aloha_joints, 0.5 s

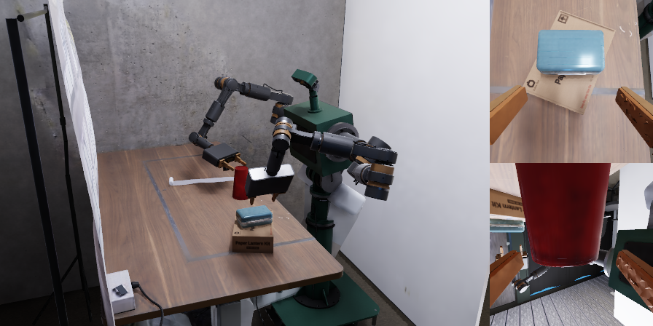R joints 28 95 97 71 59 87 35, 378 -13 138, -48 83 -28, -87 -50 0, 72. L joints -50 31 23 -86 -136 89 63, 450 447 187, -2 -50 -86, -100 2 1, 70. Camera 963 1675 803, -32 -88 -34, -94 34 0
[-0.870, 0.546, 0.409, -1.505, -2.377, 1.546, 1.107, 0.97, 0.494, 1.651, 1.687, 1.233, 1.022, 1.519, 0.607, 1.00]

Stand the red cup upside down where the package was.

[-0.870, 0.546, 0.409, -1.505, -2.377, 1.546, 1.107, 0.98, 0.558, 1.597, 1.680, 1.205, 0.983, 1.587, 0.669, 1.00]
